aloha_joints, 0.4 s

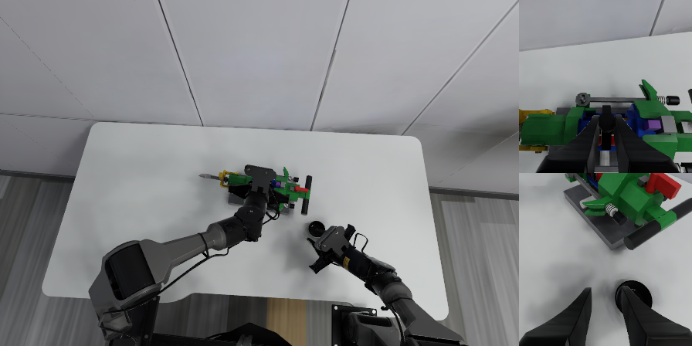R joints -3 76 -10 -78 -35 36, 224 -192 86, 51 54 -67, 73 -68 0, 29. L joints -57 114 -78 58 40 -88, 366 -32 139, 71 -9 -70, -15 -99 -2, 16. Camera 58 -45 958, 38 3 -92, 5 -100 -1
[-0.991, 1.993, -1.357, 1.013, 0.704, -1.544, 0.16, -0.048, 1.335, -0.174, -1.370, -0.612, 0.635, 0.29]

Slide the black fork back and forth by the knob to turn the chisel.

[-1.032, 2.016, -1.407, 1.004, 0.647, -1.560, 0.00, -0.048, 1.335, -0.174, -1.370, -0.612, 0.635, 0.30]
